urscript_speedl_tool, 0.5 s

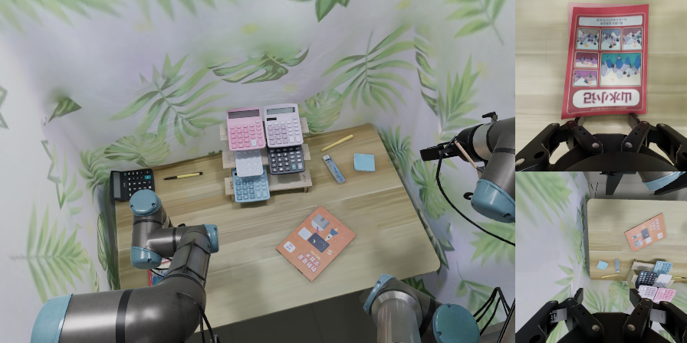R 440 779 527, -12 87 48, -97 1 -26, 88. L -294 1196 440, 0 100 0, -97 0 -25, 88. Camera 1201, 0 86 51, 100 0 0

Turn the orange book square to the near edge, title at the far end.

speedl(in_tool([0.000, 0.000, 0.000, 0.00, 0.00, 0.00]), a=5) # right
rq_move(0) # right
speedl(in_tool([-0.002, 0.001, -0.077, 0.00, 0.00, 0.01]), a=5) # left
rq_move(162) # left
